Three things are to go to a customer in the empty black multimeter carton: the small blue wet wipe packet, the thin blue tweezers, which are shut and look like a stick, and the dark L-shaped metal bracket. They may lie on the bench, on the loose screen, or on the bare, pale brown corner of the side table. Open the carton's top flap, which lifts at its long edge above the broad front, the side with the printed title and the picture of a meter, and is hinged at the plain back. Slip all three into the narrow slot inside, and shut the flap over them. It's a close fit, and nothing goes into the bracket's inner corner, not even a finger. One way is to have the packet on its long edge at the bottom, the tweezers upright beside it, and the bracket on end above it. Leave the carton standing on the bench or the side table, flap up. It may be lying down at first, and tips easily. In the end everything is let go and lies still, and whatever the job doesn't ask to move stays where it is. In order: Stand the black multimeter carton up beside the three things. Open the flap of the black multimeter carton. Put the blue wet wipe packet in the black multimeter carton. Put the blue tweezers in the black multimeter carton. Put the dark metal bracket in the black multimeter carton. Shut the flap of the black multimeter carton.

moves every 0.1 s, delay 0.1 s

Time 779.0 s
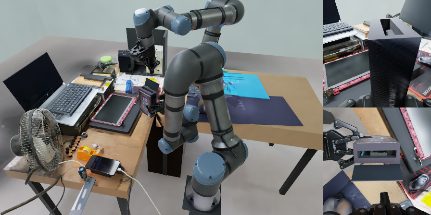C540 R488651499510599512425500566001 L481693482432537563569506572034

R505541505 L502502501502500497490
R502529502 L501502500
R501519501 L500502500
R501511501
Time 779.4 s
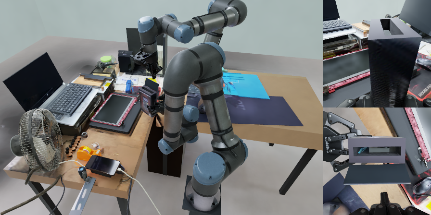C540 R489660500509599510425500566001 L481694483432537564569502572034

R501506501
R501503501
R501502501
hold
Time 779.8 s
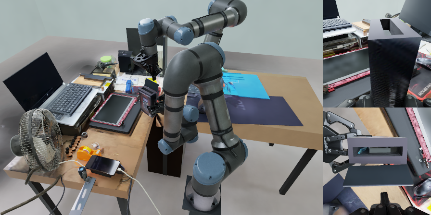C540 R489661500510599510425500566001 L481694483433537564569502572034

hold
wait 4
R496499497
R493498494
R485497485
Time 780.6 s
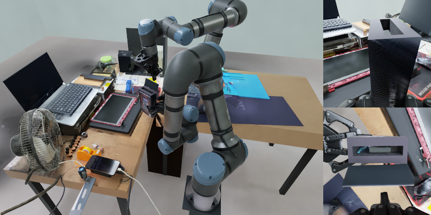C540 R489661500510599510425500566001 L481694483433537564569502572034

R477496477500500499500
R472499471
R469503468
R471510469
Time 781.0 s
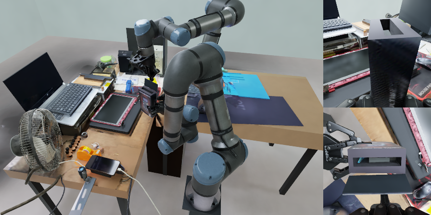C540 R484661495510599510425501566001 L481694483432537564569502572034

R474516472
R481519479
R486521485
R492517490
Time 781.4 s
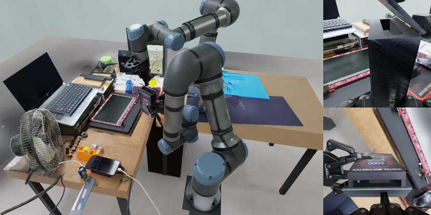C540 R478665488511599510425501566001 L481694483432537564569502572034

R496514494
R498510497
R499507498
R499505499
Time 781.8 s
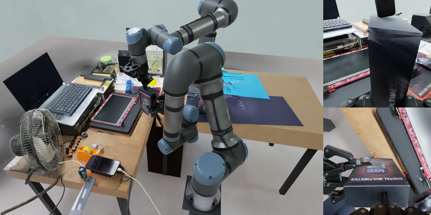C540 R477668487511599510425501566001 L481694483432537564569502572034

R500503499
R500502499
hold
hold
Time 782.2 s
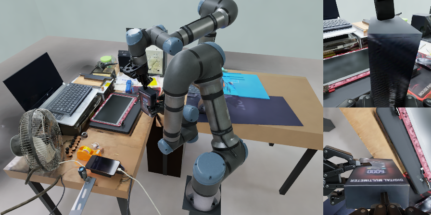C540 R477668487511599510425501566001 L481694483432537564569502572034

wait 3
R500494500
R500486500
R496467501
R492449502
R481439505 L507500508500502501490
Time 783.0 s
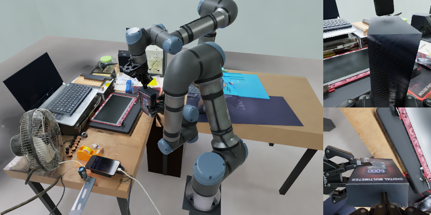C540 R477664487511599511425501566001 L481694483433537564569502572034

R471434508 L515500516500503501490
R470443508 L532500536500507502490
R472453508 L547501554500510503490
R480469506 L560502568500513503490
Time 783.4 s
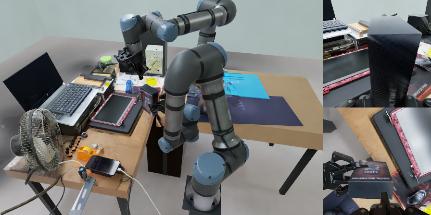C540 R470650488511599510425501566000 L486694488435536566572503569034

R487481504 L569502578500515503490
R493489503 L573503583500516503490
R497494502 L576505585499517503490
R498496502 L563522570499514503490
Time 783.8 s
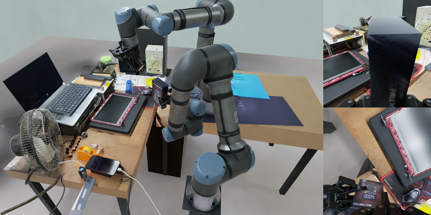C540 R467645489511599510425501566000 L502694508443534574580505560034

R499498501 L550539554499511502490
L532544535500507502490
L519543520500504501490
L510532510
